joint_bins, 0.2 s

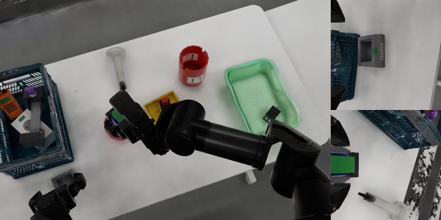R joints -43 -28 63 -92 -71 37 -37, 542 -16 120, 64 28 -72, 41 -91 1, 63. L joints -80 56 -129 -122 -68 19 -60, 400 212 105, 53 7 -84, -14 99 0, 101. Camera 129 -21 1166, 34 -12 -93, -34 -94 0

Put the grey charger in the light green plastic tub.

128 128 128 128 128 128 128 161 135 121 129 137 130 133 132 253
